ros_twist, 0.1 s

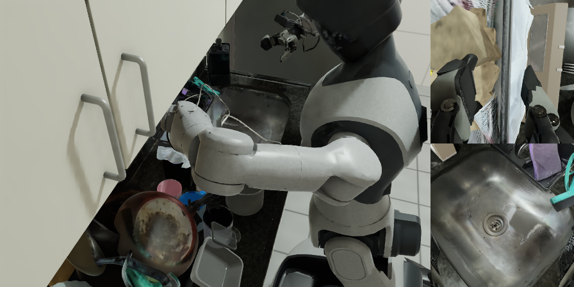R 343 -435 231, 57 70 -44, 78 -63 0, 119. L 452 29 165, 15 -61 -78, -99 -11 -11, 39. Camera 39 899 1034, 27 -68 -68, -93 -36 -1

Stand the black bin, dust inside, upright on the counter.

right_twist: {linear: {x: 0.000, y: 0.000, z: 0.000}, angular: {x: 0.00, y: 0.00, z: 0.00}}
right_gripper: {position: 0.120}
left_twist: {linear: {x: 0.001, y: -0.006, z: 0.005}, angular: {x: 0.00, y: 0.00, z: 0.00}}
left_gripper: {position: 0.040}
